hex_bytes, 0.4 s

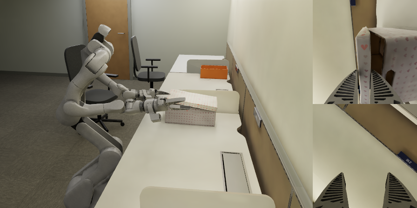R 165 529 1453, 95 -18 -27, 32 63 71, 118. L 95 718 2149, 98 11 15, -11 99 4, 33. Base. Camera 912, 0 34 94, 100 0 0

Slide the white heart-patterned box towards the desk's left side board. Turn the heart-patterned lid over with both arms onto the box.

8008008008008008000017B786E72E82C7FE800FFF800800800
